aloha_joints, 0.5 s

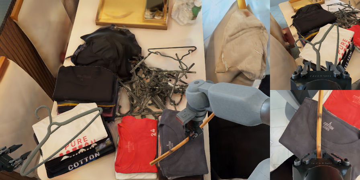R joints -112 -50 46 105 41 -1 -58, 344 -308 151, -23 5 -97, 91 37 -19, 13. L joints 114 -15 -78 -111 -45 39 48, 449 338 246, 51 -48 -71, -73 -68 -6, 45. Camera 98 -4 1227, 44 -12 -89, -26 -97 0
[1.989, -0.262, -1.368, -1.941, -0.794, 0.682, 0.830, 0.44, -1.954, -0.879, 0.804, 1.837, 0.714, -0.019, -1.008, 0.13]

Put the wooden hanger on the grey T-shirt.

[1.989, -0.262, -1.368, -1.941, -0.794, 0.682, 0.830, 0.45, -1.952, -0.874, 0.804, 1.834, 0.716, -0.009, -1.012, 0.39]
